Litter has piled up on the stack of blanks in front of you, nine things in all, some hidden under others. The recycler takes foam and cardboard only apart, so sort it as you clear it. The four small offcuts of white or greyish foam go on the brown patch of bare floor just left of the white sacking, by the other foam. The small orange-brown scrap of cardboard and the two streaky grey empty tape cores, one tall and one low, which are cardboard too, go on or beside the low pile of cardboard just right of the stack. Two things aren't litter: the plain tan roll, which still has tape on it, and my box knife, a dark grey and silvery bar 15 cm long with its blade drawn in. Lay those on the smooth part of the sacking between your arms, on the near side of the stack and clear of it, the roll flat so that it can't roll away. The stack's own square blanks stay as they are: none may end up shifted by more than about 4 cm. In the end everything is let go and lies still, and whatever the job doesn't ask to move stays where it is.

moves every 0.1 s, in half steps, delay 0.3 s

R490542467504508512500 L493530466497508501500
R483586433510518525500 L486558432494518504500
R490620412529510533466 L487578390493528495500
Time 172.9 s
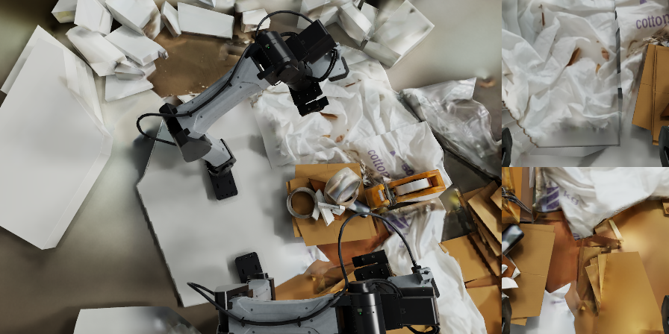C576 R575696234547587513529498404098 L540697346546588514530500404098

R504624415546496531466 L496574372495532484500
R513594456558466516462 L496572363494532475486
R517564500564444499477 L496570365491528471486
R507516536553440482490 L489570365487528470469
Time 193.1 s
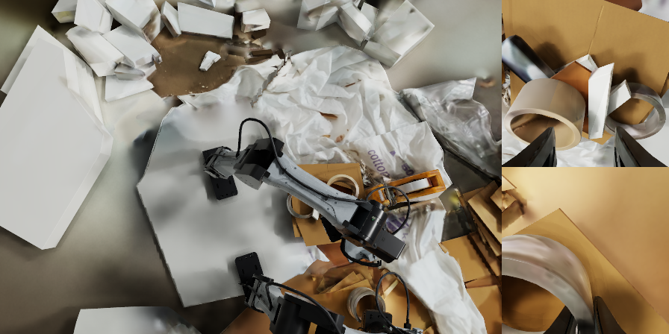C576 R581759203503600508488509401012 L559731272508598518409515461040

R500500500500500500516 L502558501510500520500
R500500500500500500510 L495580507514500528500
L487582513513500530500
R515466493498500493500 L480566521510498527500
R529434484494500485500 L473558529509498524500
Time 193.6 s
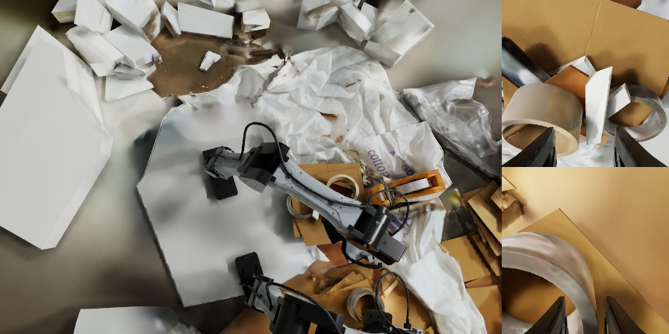C576 R581759203503600508488508401027 L560736272502597522408511461040

R535396485494500481500 L473552529505500521500
R531370490495498479500 L477548524503502516500
R506348502500492475500 L490536511499502508500
R487334513504486470500 L499526502497502503500
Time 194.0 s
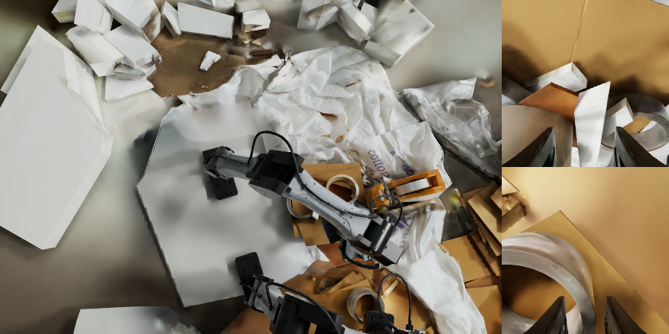C576 R582755202504600508488508401027 L558746274491595529408503461040

R462360536521470465508 L502516501
R451392555536456464508 L497514503
R453428575549440462511 L494514506
R467450590557430456508 L494514504
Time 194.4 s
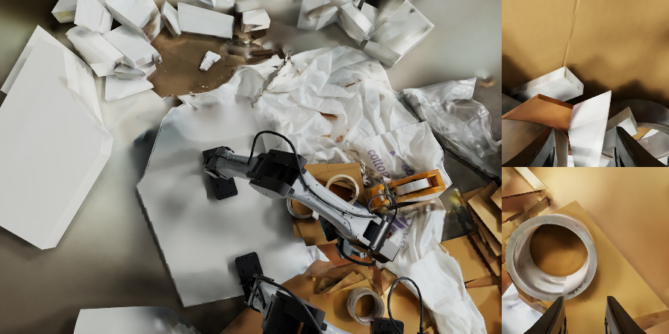C576 R580736202509599510492511401029 L557750275489595530408502461040

R485458588552432454500 L494514506
R498454580544440454500 L494514506
R506456555528460463500 L494512504499502504495
R504466537517478474500 L495508502497500503495
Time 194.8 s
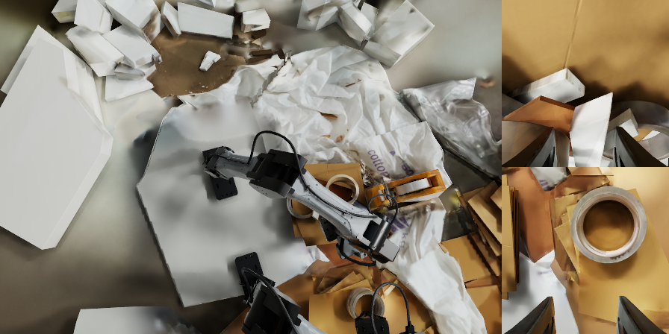C576 R572727211516592535519532407042 L558750275490595530408502461040

R500474523510490484500 L496502501497500501490
R498478518508496490500 L498498499498500499490
R497480516505498491500 L501496498499500497490
R497480514505498493500 L501496498501500498490
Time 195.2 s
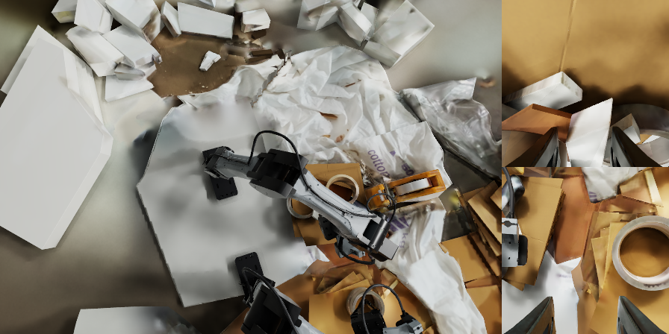C576 R573724217520584550541539418042 L557752276488595529408500462034

R496484511504498495500 L500494500501500498490
R497488508 L501496498499500497490
R501492503 L501496498499500497490
R500496500 L500494500501500498495
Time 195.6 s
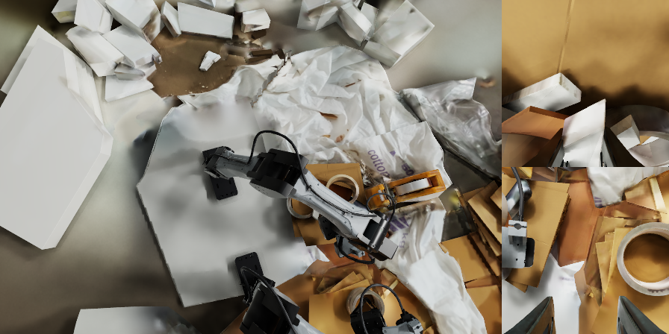C576 R573723219522583552543540419042 L557752276487595529408499462023

L500494500500500500495
L501494498499500497495
L503494499499500497505
L501494498
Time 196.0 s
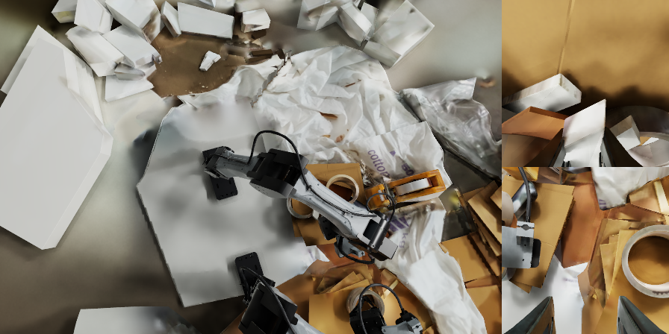C576 R573722219522582553544540420042 L557753276487595529408499462022

L501494498
L505482493498500495500
L508468488496500492500
L503452491494500492500
L496436492495500490500
L485416495491500484500
L481400493487502476500
L484406492486500474500
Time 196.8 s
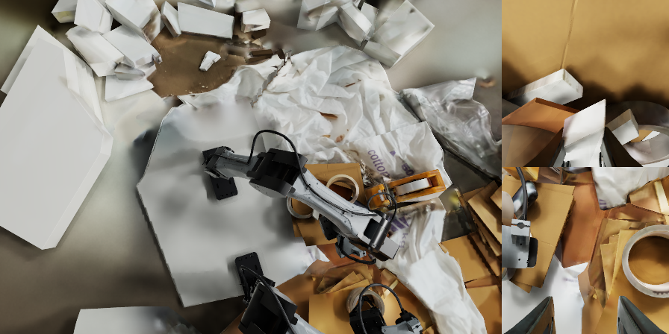C576 R573722219522582553544540420042 L557750276488595529408500462022

L486424493489500477500
L491464497496498488500
L495490496
hold
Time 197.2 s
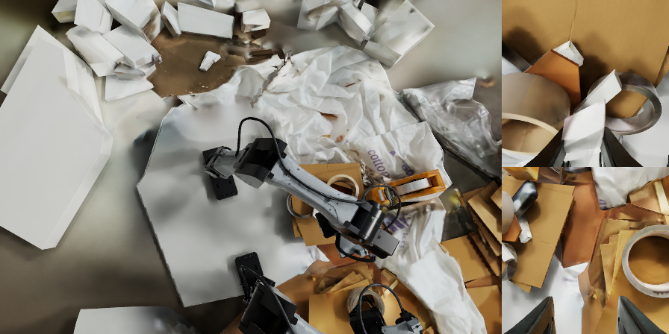C576 R573722219522582553544540420042 L555735275501598521408509462022

L496502499
hold
L498502499
hold
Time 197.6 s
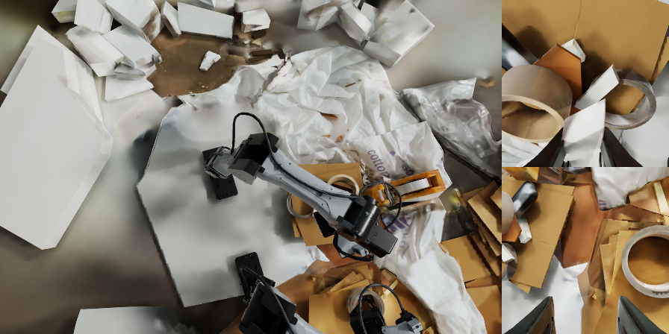C576 R573722219523582553544540420042 L554732275505598519409512461022

hold
hold
hold
hold
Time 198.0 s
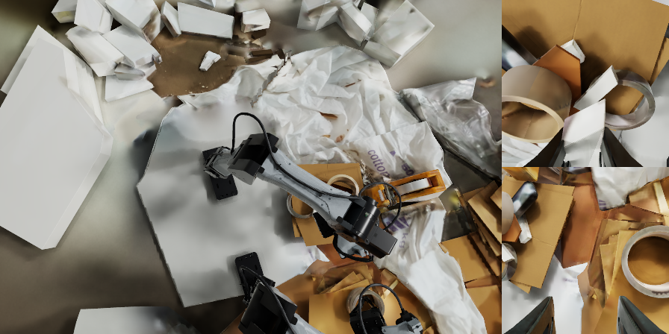C576 R573722219523582553544540420042 L554732275505598519409512461022

hold
L493504538502486501500
L485504575501474503500
R493498546494486498500 L475502627499450502500
R485498592488472498500 L475492658498432495500
R482504638478466501500 L472490666495420490500
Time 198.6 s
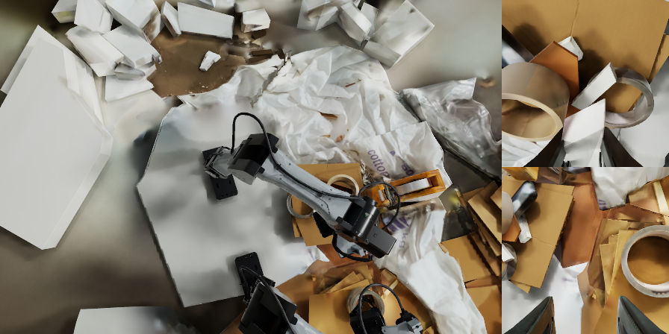C576 R573722219523582553544540420042 L553733277502598521409511459022

R481520654471472509500 L469496663493416489500
R486532656463488517500 L462502658494414492500
R493540650454502518500 L457506656494412494500
R508538642445514511495 L448508651494410494500
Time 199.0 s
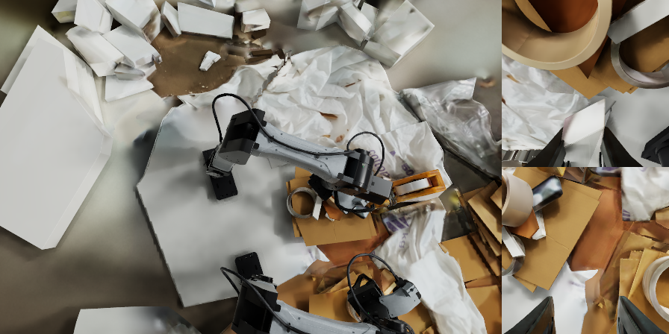C576 R572719236518585549563529428042 L549733303494597521430511429022

R528536639442522501495 L443508647492408493500
R538534628442528495495 L434510642493406491500
R540532617444530489500 L431510639493406491500
R532528579450532487500 L421512631494408492500
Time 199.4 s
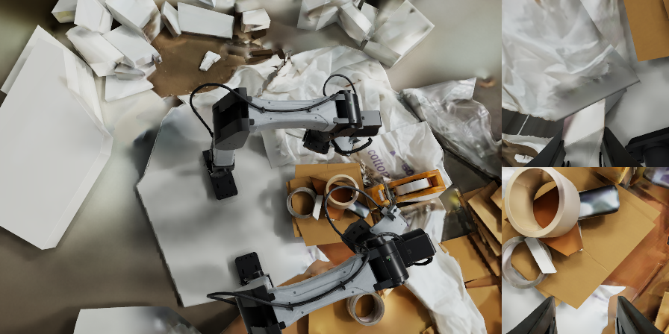C576 R569721266508595532573516434039 L541734332486598516474512404022

R526524547456532487500 L416514628494412492500
R520516505465530490500 L409520623494420494500
R516514484474526491500 L407524622492428493500
R511514481483520494500 L402526618493434491500
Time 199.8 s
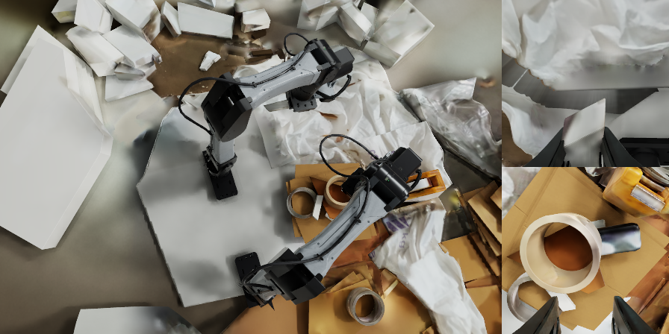C576 R571724287511599506570497429036 L528735357482598506527511404022

R510516491489512496500 L398522617495436490500
R507516498492508497500 L387522607497438490500
R506516500492506499500 L381524601497438490500
R504516499492506499500 L374524596499438491500
